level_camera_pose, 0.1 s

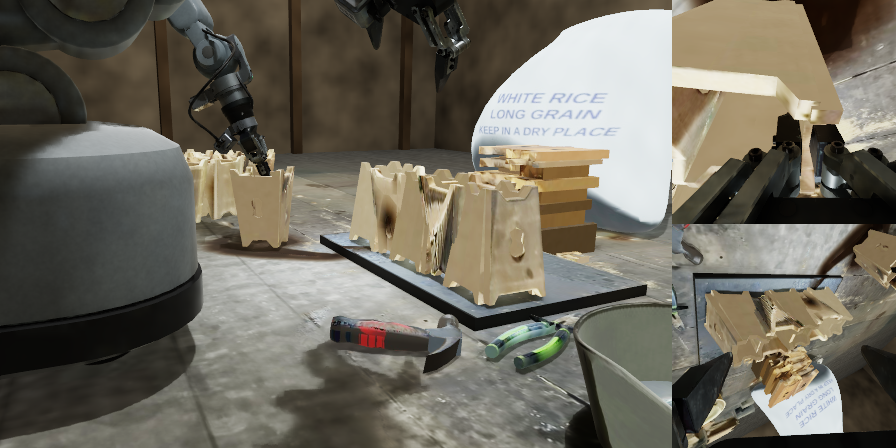R 80 -41 651, 8 69 72, -65 -51 56, 99. L -145 167 1216, 38 92 -11, 11 7 99, 7. Camera 298, 0 21 98, 100 0 0
R520490413508569572435449556099 L464542554538592489511507599007

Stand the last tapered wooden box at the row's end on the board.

L465534554540591489511507599000
